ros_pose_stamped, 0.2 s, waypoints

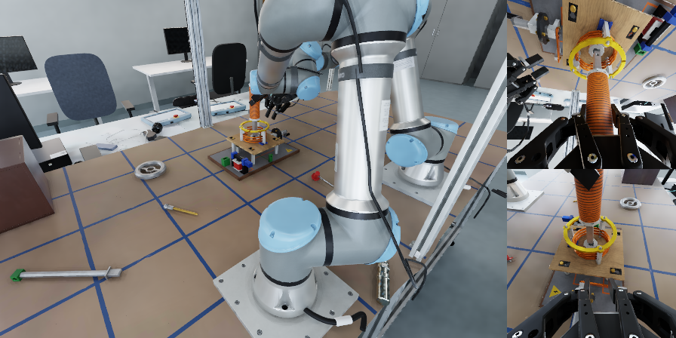R 605 -129 151, -10 64 -76, 98 18 2, 34. L 562 0 258, 71 20 -68, -28 96 -2, 45. Camera -235 641 579, 66 -52 -54, -63 -78 -1
right_pose: {position: {x: 0.6045, y: -0.1287, z: 0.1513}, orientation: {x: -0.597, y: -0.725, z: -0.227, w: 0.259}}
right_gripper: {position: 0.0345}
left_pose: {position: {x: 0.5620, y: -0.0005, z: 0.2585}, orientation: {x: -0.135, y: 0.906, z: 0.049, w: 0.397}}
left_gripper: {position: 0.0446}

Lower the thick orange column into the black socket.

right_pose: {position: {x: 0.6046, y: -0.1286, z: 0.1513}, orientation: {x: -0.597, y: -0.724, z: -0.228, w: 0.260}}
right_gripper: {position: 0.0338}
left_pose: {position: {x: 0.5620, y: -0.0004, z: 0.2536}, orientation: {x: -0.136, y: 0.907, z: 0.049, w: 0.396}}
left_gripper: {position: 0.0050}
